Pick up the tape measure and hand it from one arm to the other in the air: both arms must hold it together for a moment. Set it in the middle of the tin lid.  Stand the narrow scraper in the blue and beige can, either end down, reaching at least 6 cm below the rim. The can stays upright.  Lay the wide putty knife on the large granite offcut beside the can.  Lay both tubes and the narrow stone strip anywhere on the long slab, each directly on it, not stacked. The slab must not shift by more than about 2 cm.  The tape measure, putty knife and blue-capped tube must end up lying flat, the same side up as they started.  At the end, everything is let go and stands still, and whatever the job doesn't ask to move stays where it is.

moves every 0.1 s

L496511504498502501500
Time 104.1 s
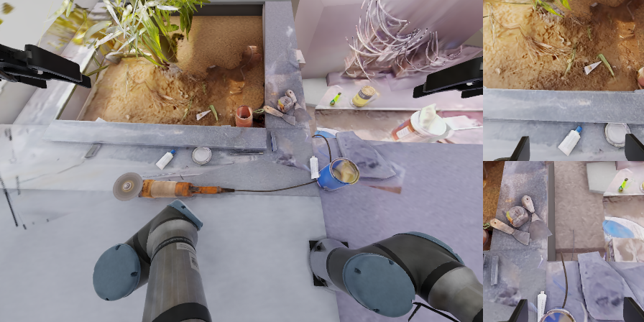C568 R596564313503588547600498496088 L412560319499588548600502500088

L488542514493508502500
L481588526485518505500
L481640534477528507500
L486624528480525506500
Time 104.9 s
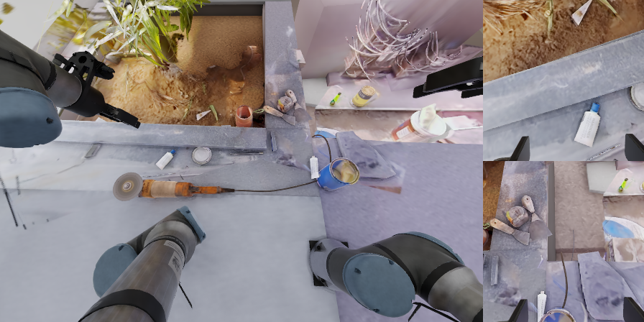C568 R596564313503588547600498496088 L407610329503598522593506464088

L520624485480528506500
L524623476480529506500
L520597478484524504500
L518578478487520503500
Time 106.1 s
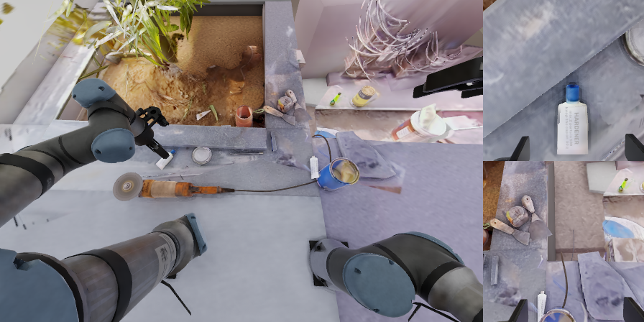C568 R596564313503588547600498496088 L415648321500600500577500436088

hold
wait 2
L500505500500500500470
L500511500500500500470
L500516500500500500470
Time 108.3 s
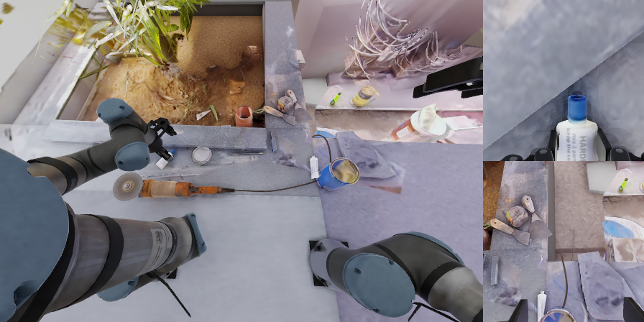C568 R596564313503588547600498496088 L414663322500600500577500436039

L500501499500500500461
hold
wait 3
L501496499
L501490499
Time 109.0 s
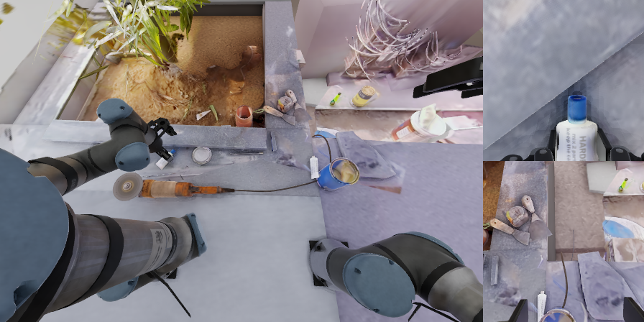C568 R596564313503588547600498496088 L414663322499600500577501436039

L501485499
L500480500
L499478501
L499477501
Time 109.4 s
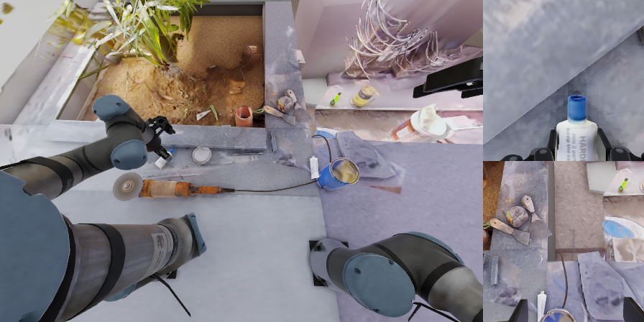C568 R596564313503588547600498496088 L415659321500600500577500436039

L499476501
L499476501
L499476501
L499476501
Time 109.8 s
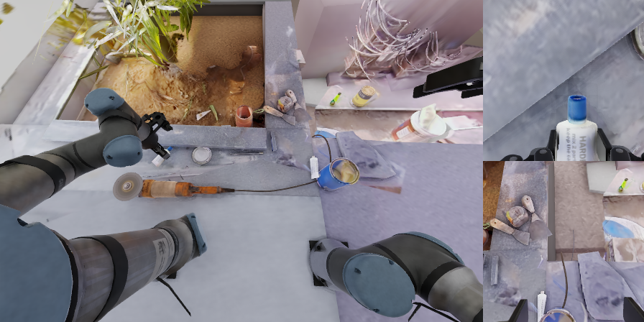C568 R596564313503588547600498496088 L415654321500600500577500436039

L500482500
L500487500
L500492500
L499495501
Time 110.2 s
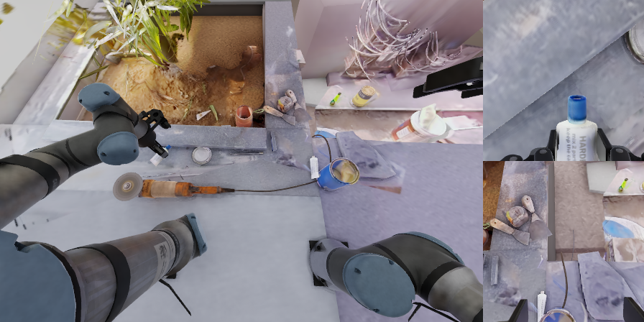C568 R596564313503588547600498496088 L415651321500600500577500436039

L499497501
L499498501
hold
hold
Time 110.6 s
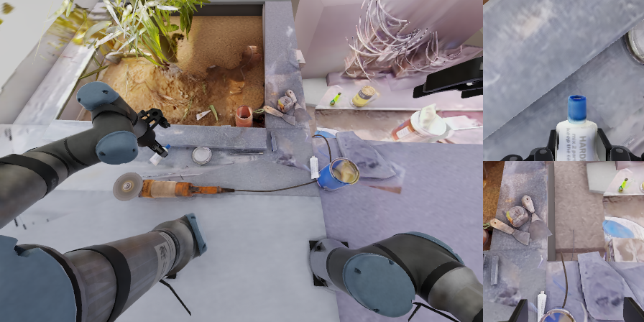C568 R596564313503588547600498496088 L415650322500600500577500436039

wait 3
L501497505
L501494509500501500490
L502493515500503500490
L503494518500504499490
L503495521500506499490
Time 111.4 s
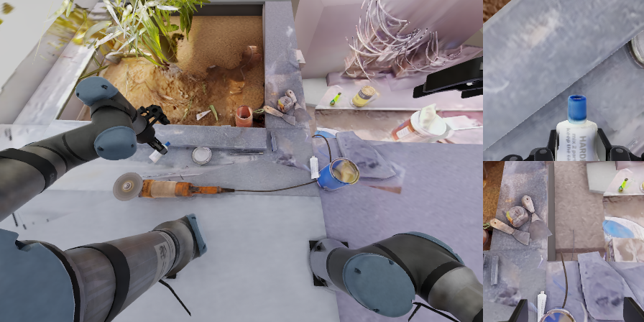C568 R596564313503588547600498496088 L414648325500600500576501435039

L504497522500507499490
L504499523499508500490
L504500523499509500490
L504500523499509500490
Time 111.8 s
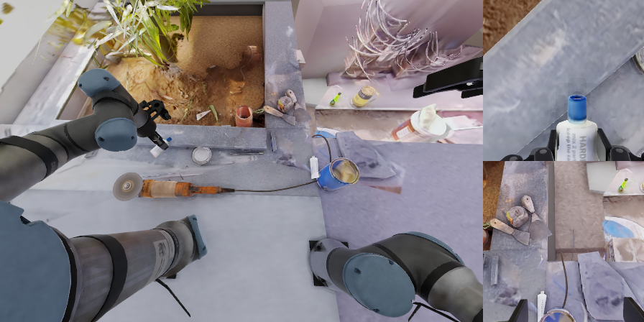C568 R596564313503588547600498496088 L415648330500600500572500431039

L504501523500510500490
L504501523500510500490
L504501523500510500490
L504500524500510500490
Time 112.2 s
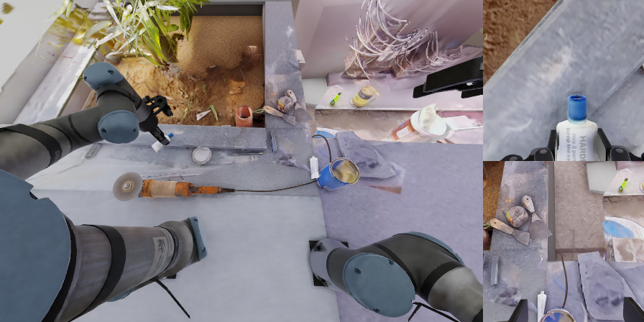C568 R596564313503588547600498496088 L416648336500600500566500425039

L504500524500509500490
L504500524500509500490
L504501523500509500490
L504501523500510500490
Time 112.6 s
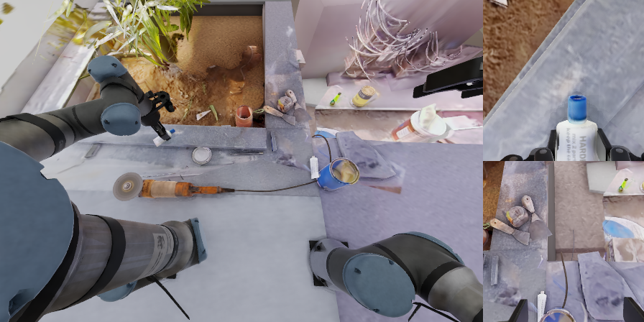C568 R596564313503588547600498496088 L416648342500600500560500420039

L504502523500510500490
L504504522499509500490
L503507522499509500490
L503512517499507500490
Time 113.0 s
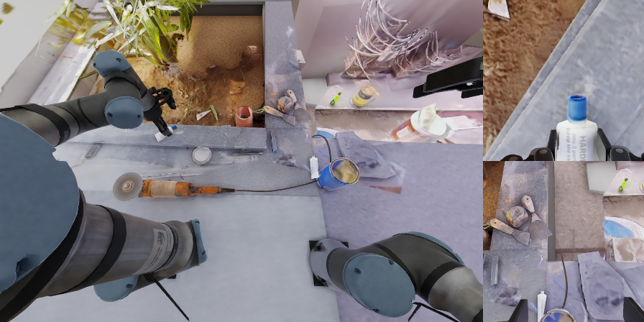C568 R596564313503588547600498496088 L417648347500600500554500416039

L502516513500506500490
L502516508500504500490
L502515505
L502511502
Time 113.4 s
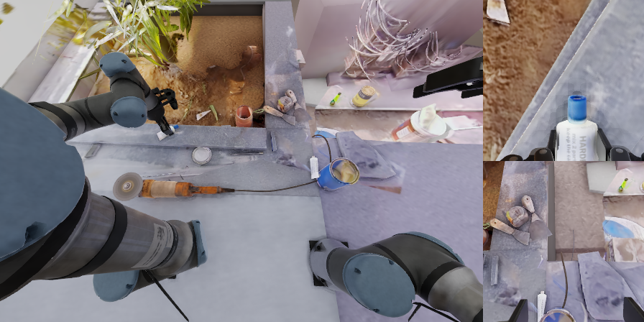C568 R596564313503588547600498496088 L417652350500600500551500414039

L502508501
L502505500500500500524
L502504499500500500524
L502503499500500500524
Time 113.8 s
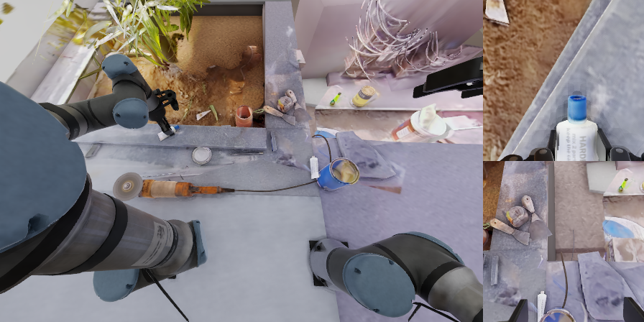C568 R596564313503588547600498496088 L417653350500600500551501414041

L501502499499500500524
L501496499499500500520
L501490499
L500484500
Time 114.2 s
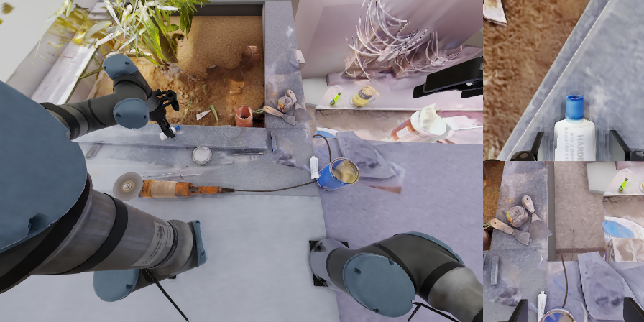C568 R596564313503588547600498496088 L418653350500600500551500414063

L500479501
L500476501501500500512
L500475501501500500512
L500475501501500500524
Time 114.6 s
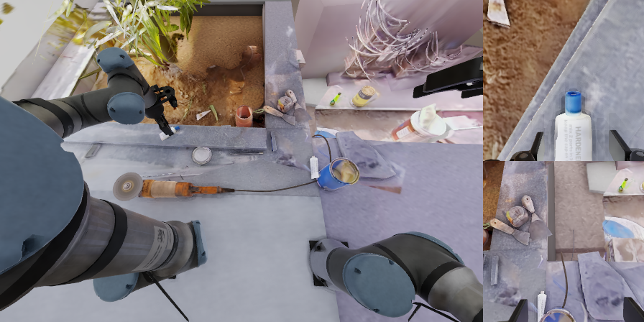C568 R596564313503588547600498496088 L418648350500600500551500414069

L500475501500500500524
L499480501500500500514
L499486501500500500512
L499491500
